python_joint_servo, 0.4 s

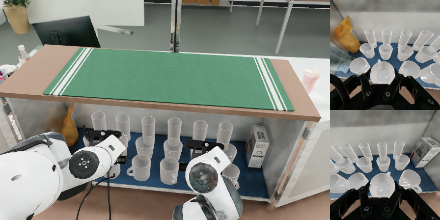R joints -56 -63 109 -128 48 163 36, 471 -105 150, 71 -8 -70, -10 -99 1, 74. L joints 64 -40 -108 -149 2 188 -62, 487 228 151, 69 3 -72, 5 -100 0, 74. Camera -177 1 903, 79 3 -61, 6 -100 2
right.servo_j([-0.979, -1.093, 1.906, -2.229, 0.846, 2.841, 0.636])
right.gripper.move(0.074)
left.servo_j([1.109, -0.699, -1.884, -2.597, 0.033, 3.278, -1.085])
left.gripper.move(0.074)

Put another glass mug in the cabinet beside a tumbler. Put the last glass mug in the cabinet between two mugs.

right.servo_j([-0.973, -1.092, 1.901, -2.237, 0.846, 2.838, 0.639])
right.gripper.move(0.034)
left.servo_j([1.109, -0.699, -1.884, -2.599, 0.033, 3.280, -1.085])
left.gripper.move(0.034)
